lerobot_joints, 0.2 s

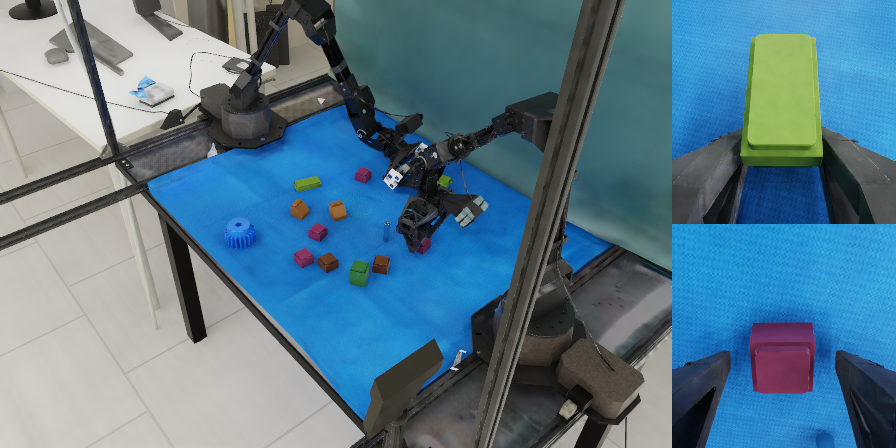R joints -9 8 36 1 45 159, 47 -149 19, 0 0 -100, -98 -21 0, 56. L joints 27 32 31 18 -39 -9, 210 -22 19, 24 -87 -42, -96 -27 0, 31. Camera -711 -804 891, 48 60 -64, 78 -63 0
{"right_j1.pos": -8.7, "right_j2.pos": 8.4, "right_j3.pos": 36.1, "right_j4.pos": 0.8, "right_j5.pos": 45.2, "right_j6.pos": 158.8, "right_grip.pos": 77, "left_j1.pos": 27.3, "left_j2.pos": 32.3, "left_j3.pos": 30.8, "left_j4.pos": 17.7, "left_j5.pos": -38.9, "left_j6.pos": -8.7, "left_grip.pos": 42}

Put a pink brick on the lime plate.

{"right_j1.pos": -8.6, "right_j2.pos": 8.9, "right_j3.pos": 36.2, "right_j4.pos": 0.9, "right_j5.pos": 44.6, "right_j6.pos": 159.1, "right_grip.pos": 79, "left_j1.pos": 27.0, "left_j2.pos": 32.5, "left_j3.pos": 30.4, "left_j4.pos": 17.3, "left_j5.pos": -39.0, "left_j6.pos": -8.4, "left_grip.pos": 22}
